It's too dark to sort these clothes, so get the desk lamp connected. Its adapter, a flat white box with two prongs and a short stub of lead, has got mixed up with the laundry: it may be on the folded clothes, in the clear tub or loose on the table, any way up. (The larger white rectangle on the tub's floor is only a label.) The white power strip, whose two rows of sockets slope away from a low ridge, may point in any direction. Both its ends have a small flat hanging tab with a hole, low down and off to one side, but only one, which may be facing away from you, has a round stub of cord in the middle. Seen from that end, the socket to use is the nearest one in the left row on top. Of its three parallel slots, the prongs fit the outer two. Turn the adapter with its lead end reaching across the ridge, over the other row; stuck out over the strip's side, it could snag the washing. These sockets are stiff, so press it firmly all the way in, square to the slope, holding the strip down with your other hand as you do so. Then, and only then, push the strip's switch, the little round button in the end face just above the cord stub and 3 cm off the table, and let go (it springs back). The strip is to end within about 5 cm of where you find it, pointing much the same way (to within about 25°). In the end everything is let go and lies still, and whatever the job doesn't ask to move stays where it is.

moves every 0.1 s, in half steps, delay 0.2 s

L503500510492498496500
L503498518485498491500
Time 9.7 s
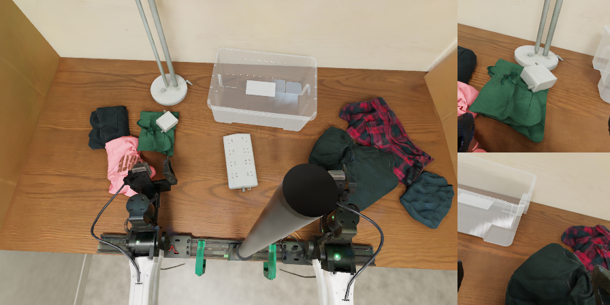C568 R576686316510515598597477494093 L442695325495515599598480508093

L506492540469492484500
L509466556465486476500
L510452572460480474500
L507454576458474472500
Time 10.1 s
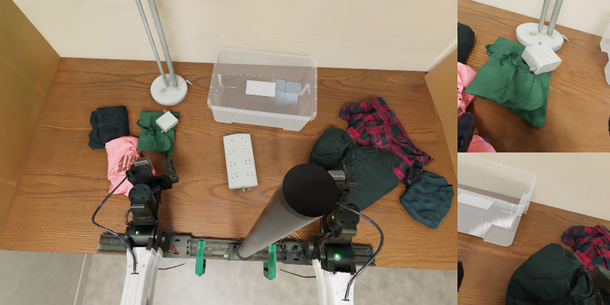C568 R576686316510515598597477494093 L444700328495532594597478512093

L507458578459470476500
L509456582459468478500
L511454585461466482500
L511454589461464486500
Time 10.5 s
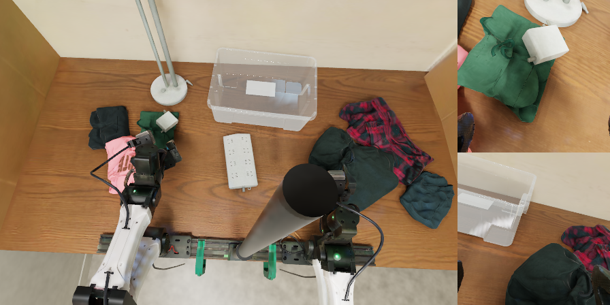C568 R576686316510515598597477494093 L446699338491563577592475531093

L514452593463462490500
L514456595464462496500
L514460597464460502500
L514464599464460508500
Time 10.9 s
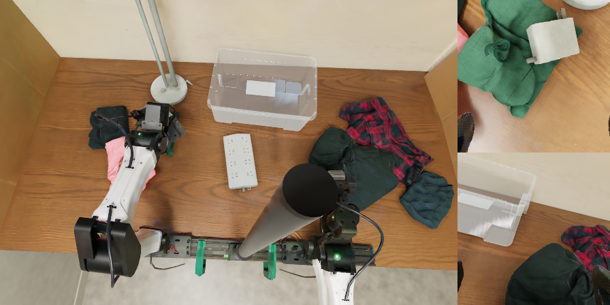C568 R576686316510515598597477494093 L447696350484586548584486553093

L512472597469464512500
L510482596475466516500
L501502578485474515500
L494522566493480512500
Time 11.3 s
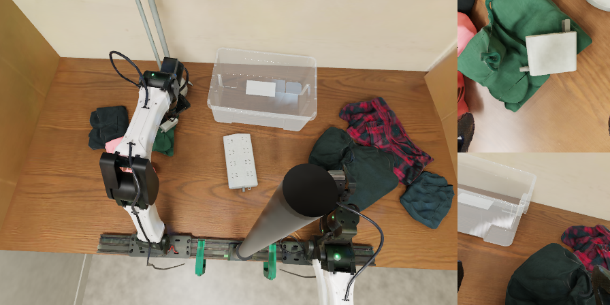C568 R576686316510515598597477494093 L450693363474595516573508568093

L488526539499486510500
L485524525504492508500
L487510513506494506500
L490506505502496506500
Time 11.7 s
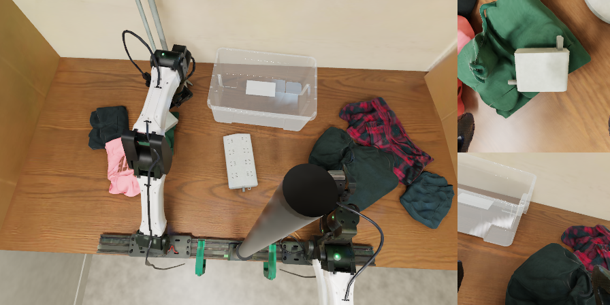C568 R576686316510515598597477494093 L450698371469595505566518573093

L490498503
L490496505
L492496504
L492496504
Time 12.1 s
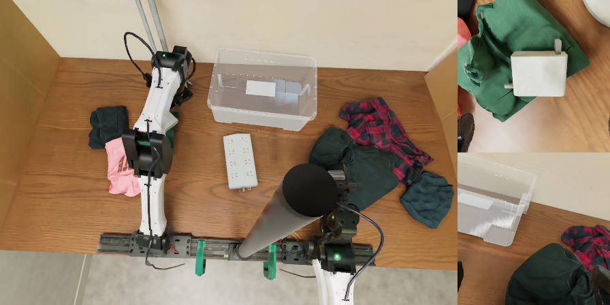C568 R576686316510515598597477494093 L450699372468595505566518573093

L492496504
L492496504
L492496504
L492496504
L492496504
L494496504
L494496504
L494498504
L496498504
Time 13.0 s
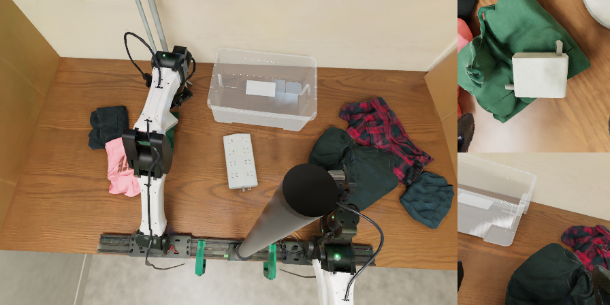C568 R576686316510515598597477494093 L449699372467594506565518574093

L496498502
L496498502
L496498502
L496498504
L496498502
L496498504
L496498504
L496498504
L498498504
L496498504
L488518507502500500500
L481540509504502498500
L468562506
L464556498500504496500
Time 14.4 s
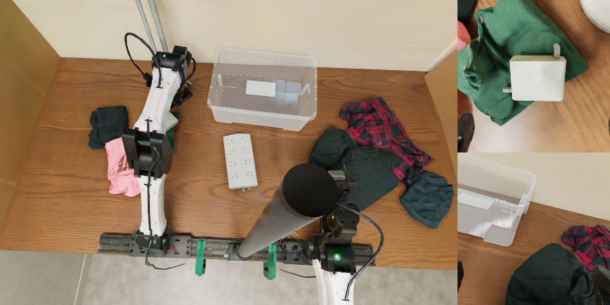C568 R576686316510515598597477494093 L449701373467594507565517574093

L468536500502504496500
L480510497502504496500
L488502501504504496500
L490504503506504496500
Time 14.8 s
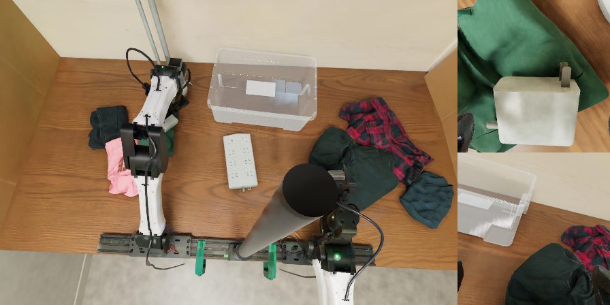C568 R576686316510515598597477494093 L444715374467594505565519574093

L488508501504504496500
L486504499504502496500
L488498501504502496500
L490498501
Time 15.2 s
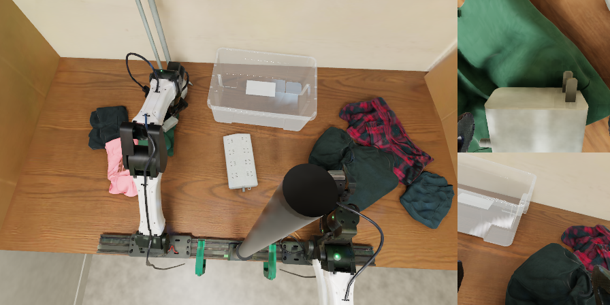C568 R576686316510515598597477494093 L442719374468594506565518573093

L492498502504502496500
L492500500
L494500500
L494500500
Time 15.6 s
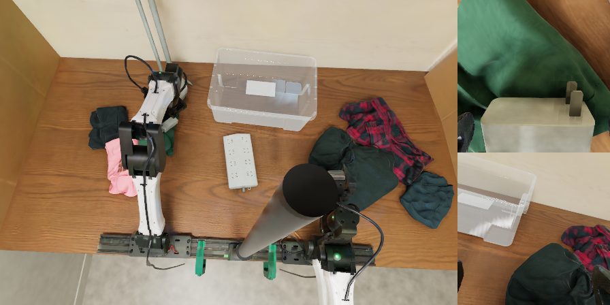C568 R576686316510515598597477494093 L441721375468595506566517573093

L494496500
L494496498
L496494498
L496494498
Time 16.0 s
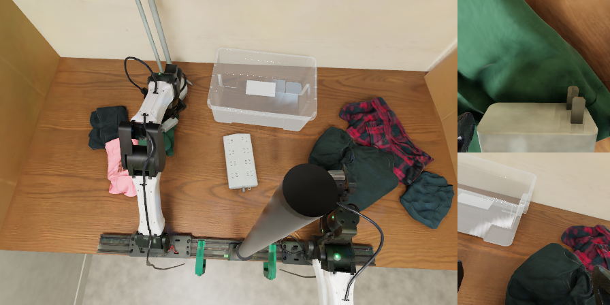C568 R576686316510515598597477494093 L441722375468595506566517573093

L496492498502502498460
L496492498502502498460
L496492498502502498460
L496492498502502498460
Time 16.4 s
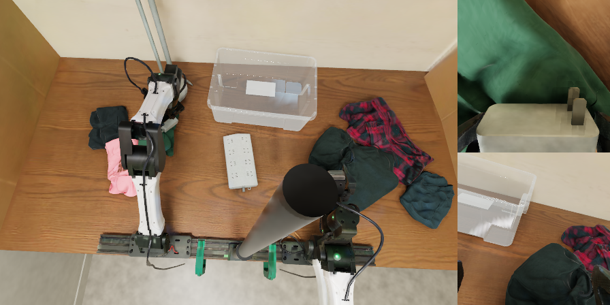C568 R576686316510515598597477494093 L441722375468595506566517573069

L496492498502502498460
L496492498502502498460
L496492498
L496490498
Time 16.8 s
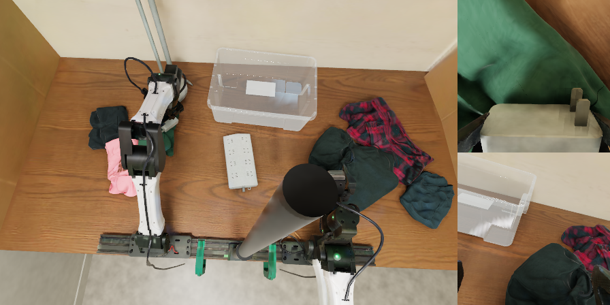C568 R576686316510515598597477494093 L441722375468595507566517573065

L496492498
L498492500
L498492500
L498492500
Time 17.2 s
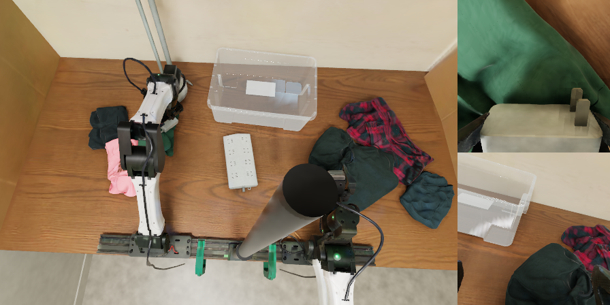C568 R576686316510515598597477494093 L440722375469595507567516573065

L498492500
L498492500
L498492500
L498492500
L498492502
L500494502
L500494502
L500494502
L500494502
L500494502
L500494502
L500494502
L500496502
L500496502
hold
hold
L502496502
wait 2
R484498505496496506500 L502476502
R468496508493492510500 L506456500
R435492520481484525500 L524428497505494490490
R415476525478484535500 L540408496513488479490
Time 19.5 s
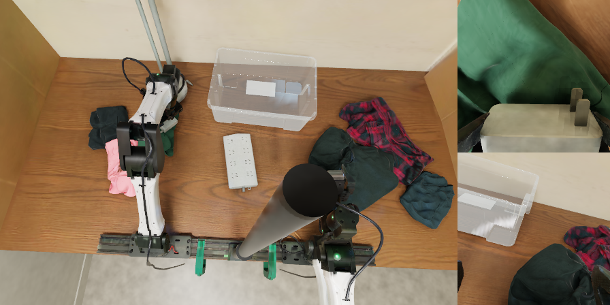C568 R574687316507516598598478497093 L440721373469595505567517572065

R402460532477484543500 L563412486518480463490
R400456534477486549500 L581428479519474451490
R396454538475486552500 L594450464517470441490
R390454539473484554500 L601472448508468435490
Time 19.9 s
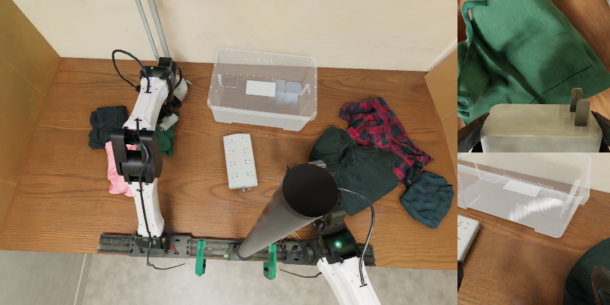C568 R557689320487534593598494516093 L444708371479597508564508577065

R380454539473480556500 L605484446506466430490
R372454538472476560500 L609484447506466428490
R366456534470472560500 L613480443504466426490
R362456532470470560500 L615474441502468426490
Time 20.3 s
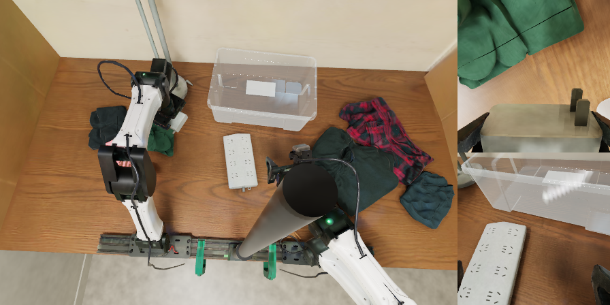C568 R540687326470545584595519524093 L455701363505599516549483585065

R360456530469468558500 L617472441502470426490
R359458528467466558500 L617472439499470424490
R361456528469466556500 L599480446494476436490
R361460526469466554500 L579486455489482447490
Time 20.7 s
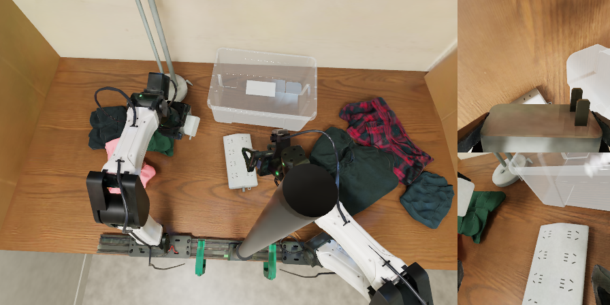C568 R520686332447549570583548529093 L469696355534590529525462589065

R389472523476476537500 L556498473488490465490
R415482519485484525500 L539506482487496477490
R449480513495492514500 L529508490489500487490
R471476510501494510500 L526506492493502490490
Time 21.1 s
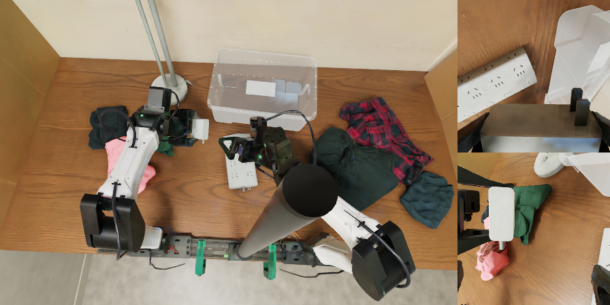C568 R502685337429544554566569530093 L477693350549580535507457590065

R480472507502496508500 L524508495494502492490
R483470509504496508500 L524508495494504492490
R485470509504498506500 L524508495496504492490
R485472509504498506500 L524508495496504492490
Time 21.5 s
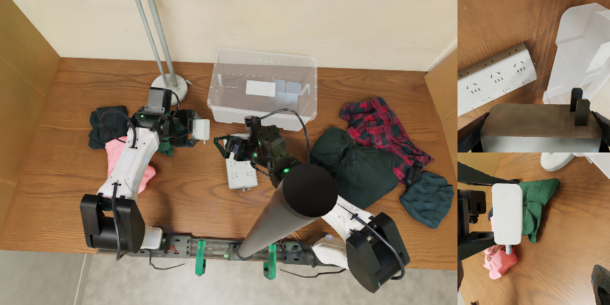C568 R499686337427544552563572529093 L478693350550579534505458591065

R485472509506498506500 L524508495496504492490
R485472509506498506500 L524506493496506494490
R487474509506498504500 L522506493496506494490
R487476509504498504500 L522506495496506494490
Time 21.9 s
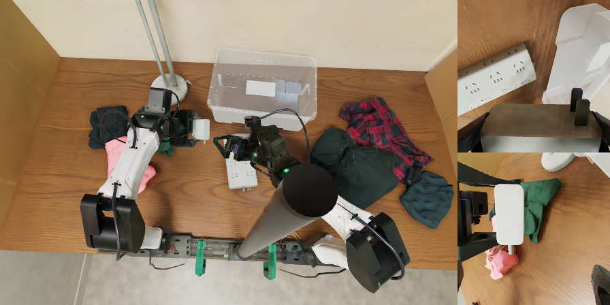C568 R499685337426543552563573528093 L478693350550579534504458591065

R487476509504498504500 L522506495496506494490
R487474509504498504500 L522506495496506494490
R487474509504498504500 L522506495496504494490
R487476509504498504500 L522506495496504494490
R487476509504498504500 L518506495496504494490
R487476509504498504500 L516506497496504494490
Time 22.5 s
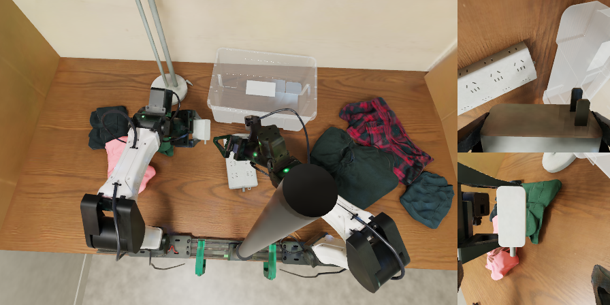C568 R499685337426543552563573529093 L478693349551579534505458591065

R487476509504498504500 L514506497496504494490
R487476509504498504500 L514506497496504494490
R487476509504498504500 L514506497496502496490
R488482505 L512508497496502496490
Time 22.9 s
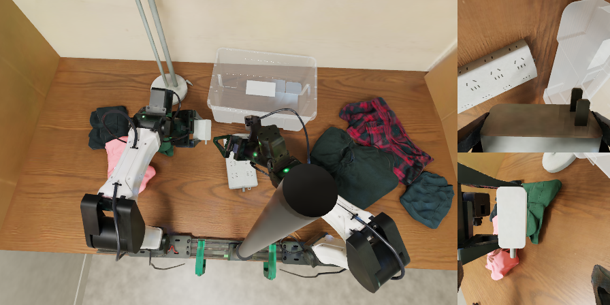C568 R499685338426543552562573529093 L479693349552579533505458591065

R492492502 L512508497496502496490
R496498500 L512508497496502496490
L512508497496502496490
R496498500 L512508497496502496490
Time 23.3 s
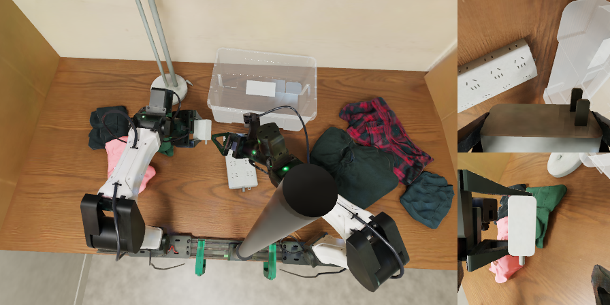C568 R497682338425541552561573530093 L479693349552579533505458591065

R496498500 L512508497496502496490
R496498500 L512508497
L508508500
R498496500 L504508500
R498496500 L502508500
L502508500
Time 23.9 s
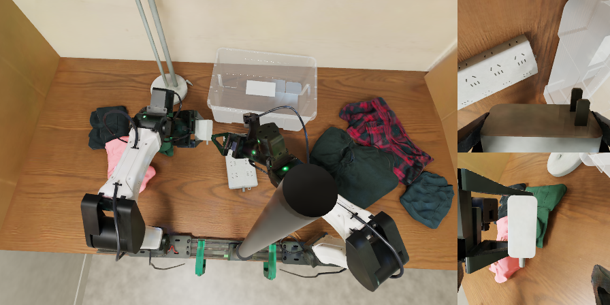C568 R497683338425541552561573530093 L480693349553578533505459591065

L502510500
L502510502
R483502513500498500483 L500504500
R467506524498496500483 L500500500500500500490
R454514533496496498474
R454516535498496500481
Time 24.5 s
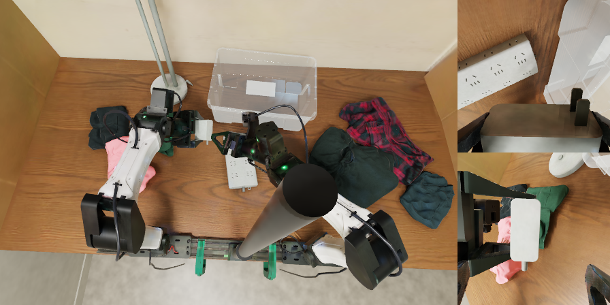C568 R496682340425541551561573531081 L480693349553578533505459591065

R458512531498498500491
R467514526
R473510520
R479510519
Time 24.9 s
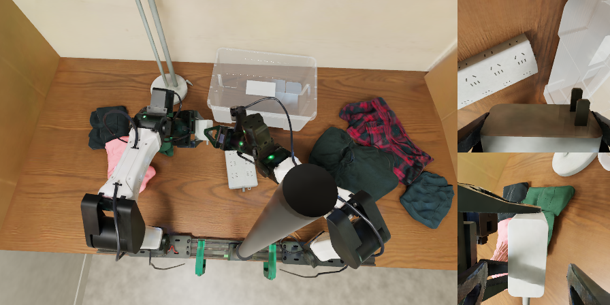C568 R488685345424543548561573531058 L480693349553578533505459591065

R485510517
R489508515
R491508515
R489508515
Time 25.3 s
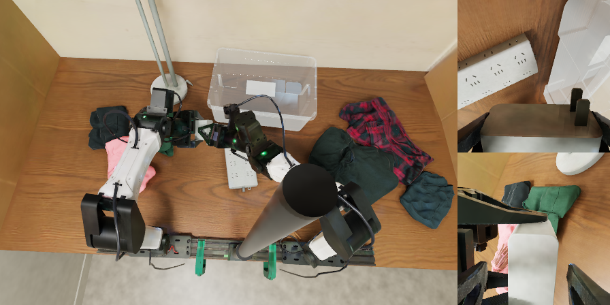C568 R484687347423543547560574531058 L480693349553578533505459591065

R493508514
R495508512
R497506514
R499504512
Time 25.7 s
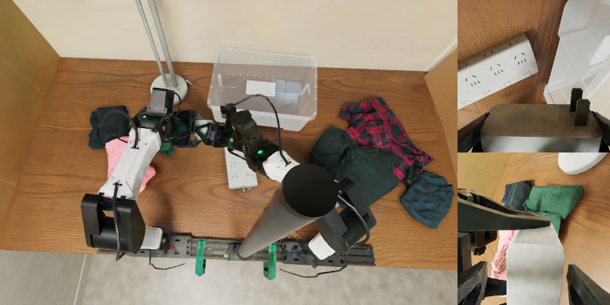C568 R481688348422543546559574531058 L480693349553578533505459591065

R503504510
R505504510
R505504510
R505504510502504498460
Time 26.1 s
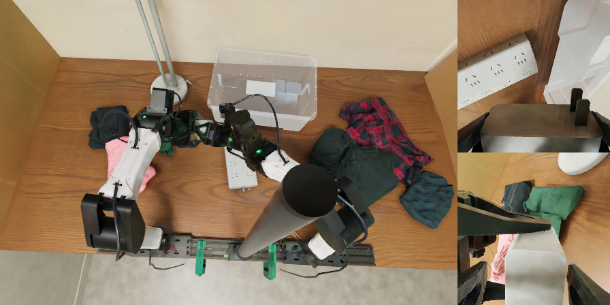C568 R481688348422543546559574531058 L480693349553578533505459591065

R504504508502504498460
R504502508502504498464
R500498504502502500471
R500498504502502500471
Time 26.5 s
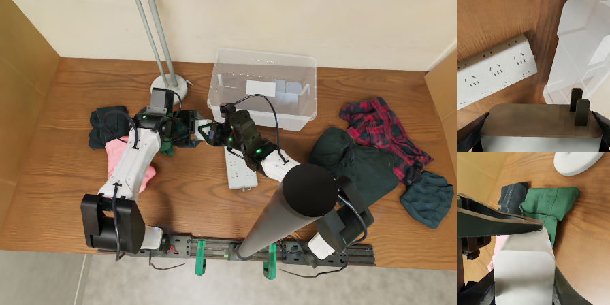C568 R481689349424544548561574530030 L480692349553578533504458591065

R500496504502502500471
R500496504
R500498504
R500496504
R500496504
R500496504
R500498504
R500496504
R500498504
R500498504
R500496504
R500496504
R500498504
R500496504
R500496504
R500496504
R500496504
R500496504
R500496504
R500496502
R500498502
R500496502
R500498502
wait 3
L500500500500500500526
L500500500500500500526
L500500500500500500521
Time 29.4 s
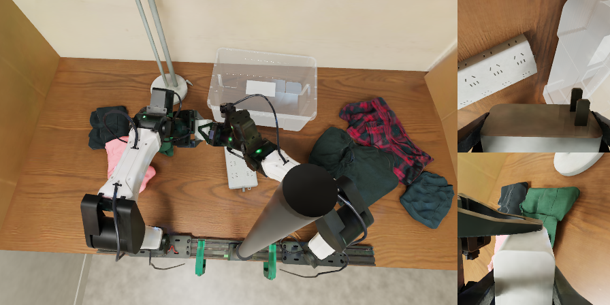C568 R481689349424544548561574530030 L480692349553578533504458591067

L494502502
L492504502
L492504502
L486494499
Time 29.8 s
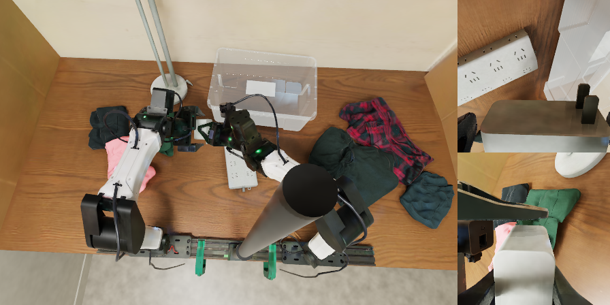C568 R481688349424543548561573531030 L481692349555577532505459591090

L480484495
L465462488
L455436487506500504500
R508504498502494494490 L468440494510508499500
R516506497503490488490 L488452505512518495500
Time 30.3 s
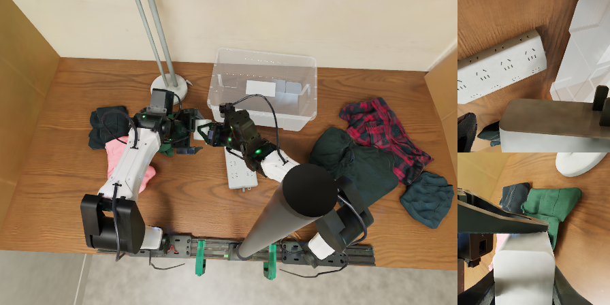C568 R480688348423543547560574531030 L480692345554579527505464593090

R523510489506476474490 L496468508512516497500
R525506476512460465490 L495478514512510499500
R522496469518446463490 L489482515510504501500
R520492465522438465490 L487484515510500501500
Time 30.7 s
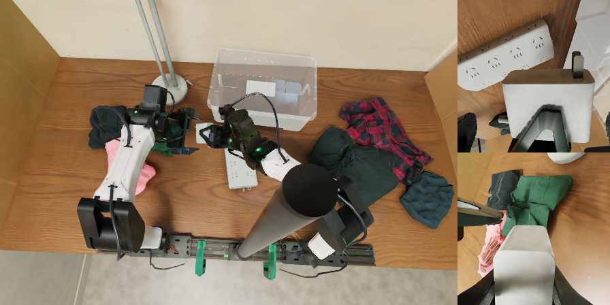C568 R483692347426553542566568532030 L479688343558578522511465593090

R518492463524434465490 L485484517508498502500
R518498463522434465490 L483484517508496504500
R518506465520432463490 L483484517508496504500
R520510467520432463490 L483486517508496504500
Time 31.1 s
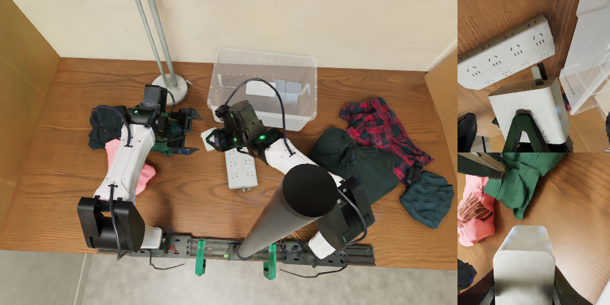C568 R488693341432569525569551551030 L479688342559577522513464592090

R522510469520432465490 L483484517508496504500
R524510471520434463490 L483486517508496504500
R524512471520436461490 L483484517508496504500
R526516472520436461490 L483486517508496504500
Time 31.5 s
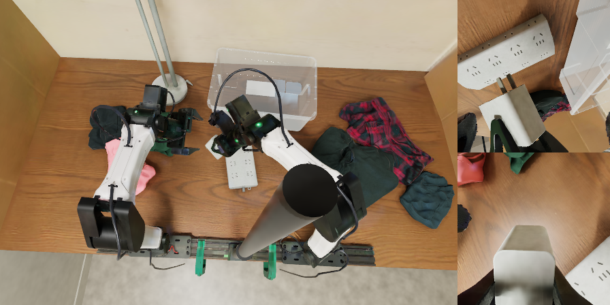C568 R492695335444582507560534572030 L479688342559577522513464592090

R524518469518436459490 L513518521502516498500
R526520468516436459490 L544554527496534494500
R528520468515436457490 L572584530491550490500
R530520468513436455490 L590592527493560486500
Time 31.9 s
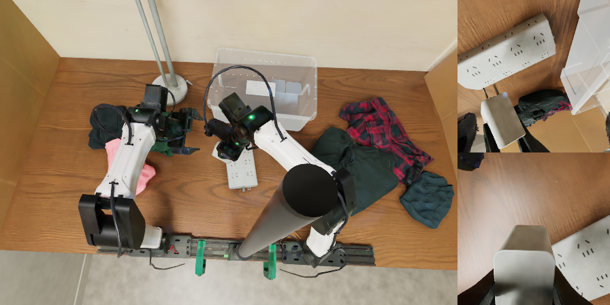C568 R497697330463593499542518589030 L481690343561577518516466593090

R532522470513438455490 L588586529499558484460
R534526472511440455490 L582586529501556484460
R539532474509444457490 L549570523507538488460
R540536474507448457490 L525556519512522491460
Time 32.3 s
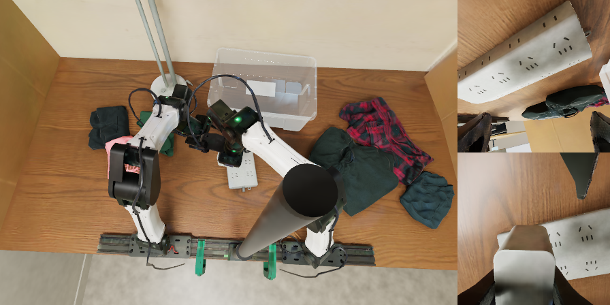C568 R501700325486599497516506599030 L494710346567574490540475588060

R537548480504462470490 L505522516514510495461
R539564482499476478490 L499506510510504497481
R535554484495486484490 L496504504
R527530482493492488490 L496506504
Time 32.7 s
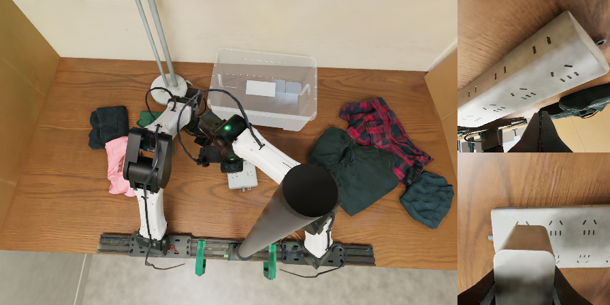C568 R504704323502600502495499600030 L500718348569571483549472582000

R519516485494494492490 L494506502
R517514485494496494490 L494506502
R517514483492496494490 L494506502
R517514483492496494490 L494506504
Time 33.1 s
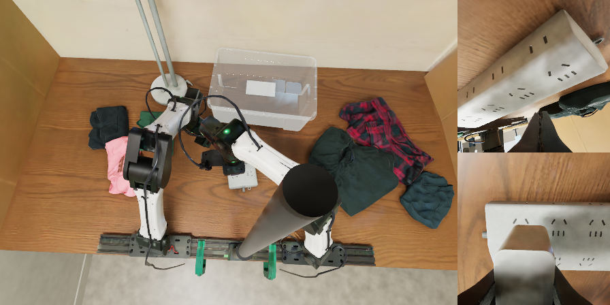C568 R506708323505600502491498600030 L500718348569570483549471582000

R517514483492496494490 L494506504
R515514483492496494490 L494504502
R515514481492496494490 L494504502
R515514481492496494490 L494504502
R515514483492496494490 L494504502
R515514483492498494490 L494504502
R517514483492498494490 L494504504
R515514483494498494490 L494504504
